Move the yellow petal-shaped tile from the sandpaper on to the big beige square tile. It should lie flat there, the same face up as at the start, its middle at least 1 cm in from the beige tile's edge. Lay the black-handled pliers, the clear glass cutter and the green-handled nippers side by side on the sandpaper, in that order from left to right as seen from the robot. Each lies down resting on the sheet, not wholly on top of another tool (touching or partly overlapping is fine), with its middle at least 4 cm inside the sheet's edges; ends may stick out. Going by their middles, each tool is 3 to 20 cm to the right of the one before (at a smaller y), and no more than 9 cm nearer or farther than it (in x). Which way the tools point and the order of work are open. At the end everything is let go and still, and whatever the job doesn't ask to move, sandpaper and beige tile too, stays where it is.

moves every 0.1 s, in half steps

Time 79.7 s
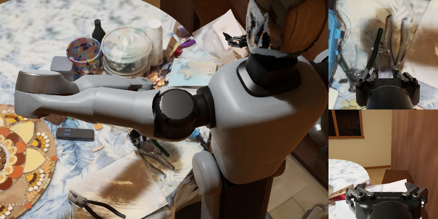C556 R572804556457526586590504544102e639798407 L481841445501600496443497418037e425711404

L499500502500500500464
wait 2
L494496492
L488494486
L481466469500498500490
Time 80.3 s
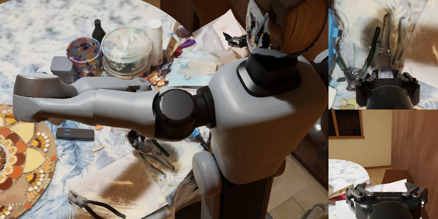C556 R572804556457526586590504544102e639798407 L479839443500600496443497418037e425712397

L475438459500496500490
L472452430501494498490
L466480407501492498490
L465496386499490497490
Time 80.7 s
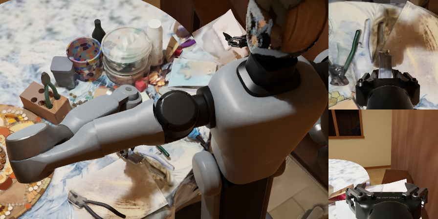C556 R572804556457526586590504544102e639798407 L470832427500600496447497416037e431717360

L464498394501490498490
L461498393500490500490
L458498394500492500490
L463498406500492500490
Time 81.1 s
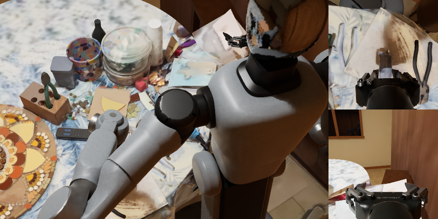C556 R572804556457526586590504544102e639798407 L462832406501600497451498413037e456721324

L463500417497492501490
L473510441e579498450
L482520459500496500490e559514466
L492514485
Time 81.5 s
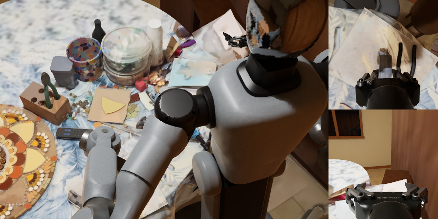C556 R572804556457526586590504544102e639798407 L458834395501600497454497411037e470719314

L496504492
hold
hold
L503514499
L503528499
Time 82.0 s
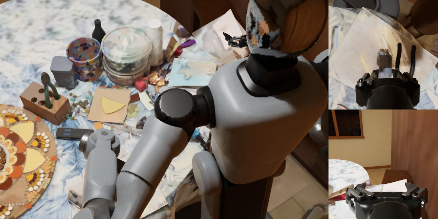C556 R572804556457526586590504544102e639798407 L458836395501600496454497411037e471719313

L500528500
L498522499
L497512501500500500514
L499504502500500500510
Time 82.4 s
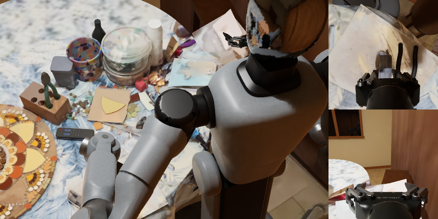C556 R572804556457526586590504544102e639798407 L457840395501600496454497411041e469721314

L499502502500500500508
hold
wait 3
L501470503
L504440508
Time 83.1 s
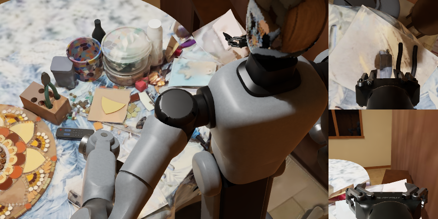C556 R572804556457526586590504544102e639798407 L457836395502600496455497411045e467721316

L525440548499514502500
L546456586499526502500
L562476614503532499482e369534603
L565492613503534499482
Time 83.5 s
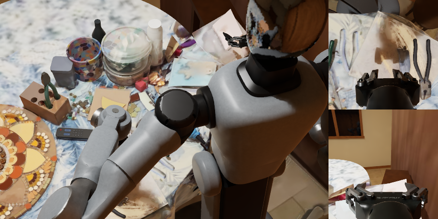C556 R572804556457526586590504544102e639798407 L467829413501600496441497420036e450722332

L562498610502534501487
L562500608500534500500
L558500609500534500500e394400787
L550500608499534504500
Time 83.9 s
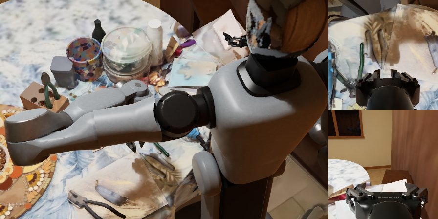C556 R572804556457526586590504544102e639798407 L481829437501600496423498436028e426712378

L544502598499530504500
L540502591501526503500e520468662
L533502569500520500500e521492599
L527502553500514500500
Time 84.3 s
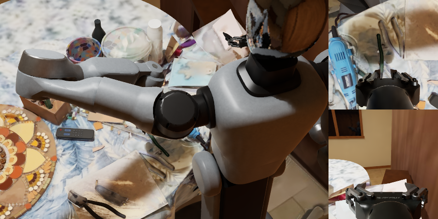C556 R572804556457526586590504544102e639798407 L489829454499600496413497450028e428702412

L512502527500506500500
L503502509
hold
hold
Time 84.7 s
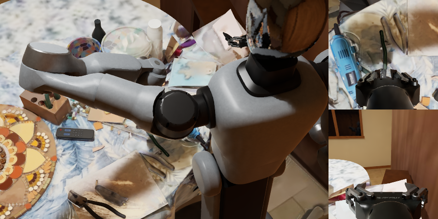C556 R572804556457526586590504544102e639798407 L490829456498600496413497452028e429702417

hold
hold
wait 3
L504518495
L505536491
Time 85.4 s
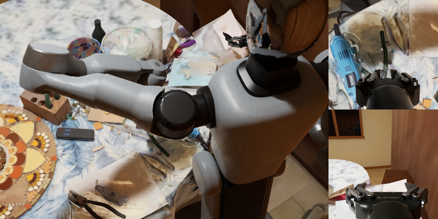C556 R572804556457526586590504544102e639798407 L491831456499600496413497451028e429703418

L501544490
L497544495
L498534499
L498524499
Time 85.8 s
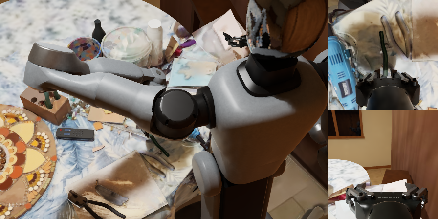C556 R572804556457526586590504544102e639798407 L491839454499600496413497451028e430707422

L497512501500500500472
L498506499500500500472
L497502501502500501483
L498502499502500501487
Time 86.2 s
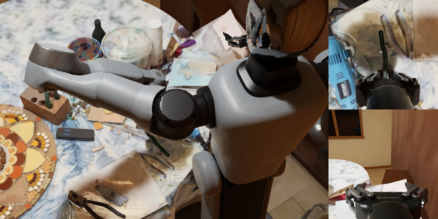C556 R572804556457526586590504544102e639798407 L491840454499600496413497451014e430707422

L500500500500500500487
L500500500499500502487
hold
hold
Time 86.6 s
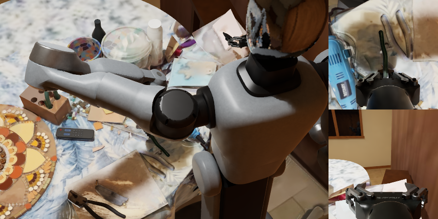C556 R572804556457526586590504544102e639798407 L491840455499600496413497451014e430707423

L495490496501500504490
L492480491501500511490
L486484470501502509490
L479492453
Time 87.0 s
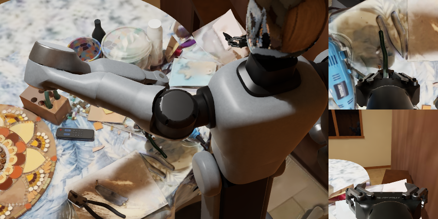C556 R572804556457526586590504544102e639798407 L488838451493600497413493451014e430706419

L465478432499494497490
L464456430499488497490
L465460413501482496490
L471474394502480494490
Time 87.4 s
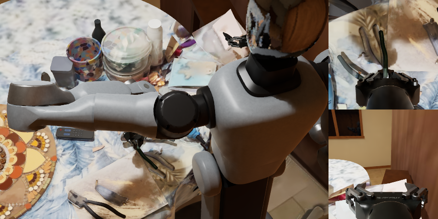C556 R572804556457526586590504544102e639798407 L478832434494600496418493443014e427709384

L479488380500478494490
L485494388502476492490
L475496393501476496490e658532267
L471496399499478497490e629462352
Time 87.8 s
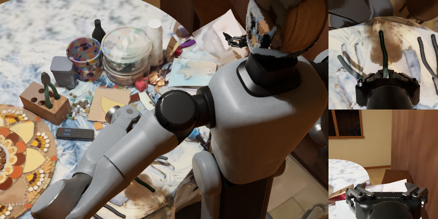C556 R572804556457526586590504544102e639798407 L473832411499600495427496432014e450726330

L481504440501488498490
L487514460500494500490
L492510485
L498504493
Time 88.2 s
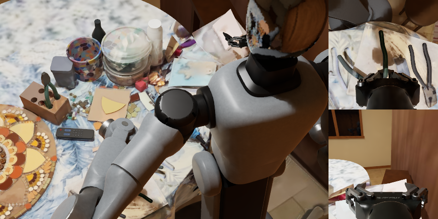C556 R572804556457526586590504544102e639798407 L470834403500600495430497428014e459721321

hold
L501498503
L501498504
L501498504
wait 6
L500514500
L500528500
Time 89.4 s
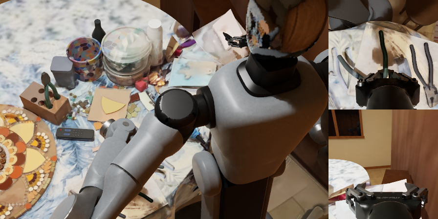C556 R572804556457526586590504544102e639798407 L471836404500600496430497429014e459722321

L499528497
L499522497
L498514499500498500514
L498506499500498500510e489494509
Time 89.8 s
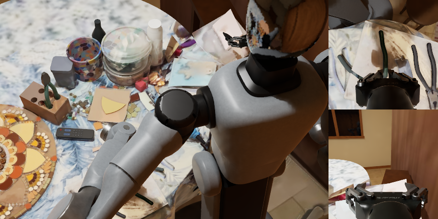C556 R572804556457526586590504544102e639798407 L471839404500600496430497428018e457723323

L498502499500500500508e489490507
L499502496
hold
hold
L498472499
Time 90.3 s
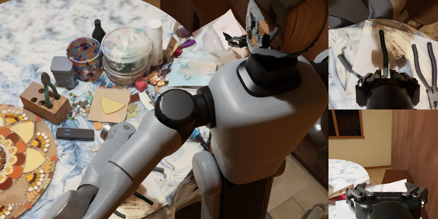C556 R572804556457526586590504544102e639798407 L471838404500600496430497428023e456722323

L496440501
L495434509
L490442512
L493468508
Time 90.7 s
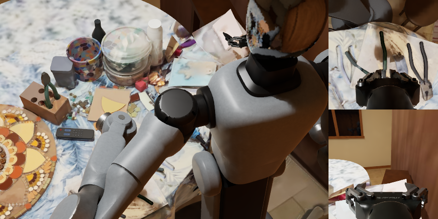C556 R572804556457526586590504544102e639798407 L469827405501600496430497428023e460719320

L496490505
hold
hold
hold
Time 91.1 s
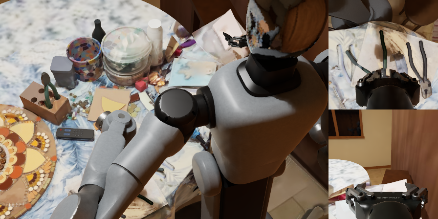C556 R572804556457526586590504544102e639798407 L469827405500600496430497428023e461718320

hold
hold
hold
hold
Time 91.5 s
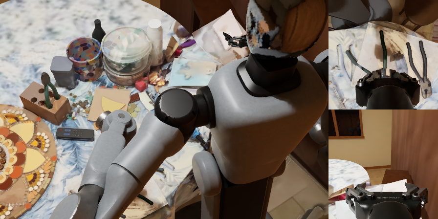C556 R572804556457526586590504544102e639798407 L469827405500600496430497428023e460718320

hold
hold
hold
hold
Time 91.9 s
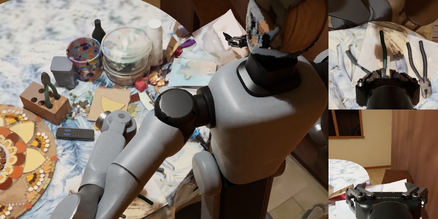C556 R572804556457526586590504544102e639798407 L469827405500600496430497428023e460718320

done
